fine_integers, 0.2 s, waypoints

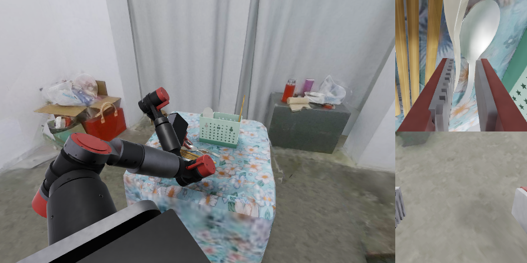R 601 -389 -164, 72 2 -69, 0 -100 -3, 70. L 469 634 50, 60 -5 -80, 69 54 49, 13. Base. Head 53 31. Camera 76 42 550, 51 69 -51, 81 -59 1
60121,-38885,-16414,-28682,168,-12218,7000,46865,63439,5050,12301,22129,3534,1325,0,0,0,9182,5362

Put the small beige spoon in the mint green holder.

60123,-38896,-16410,-28682,142,-12222,7000,46984,63360,4808,12306,21806,3861,1211,-15,-5,0,9164,5361
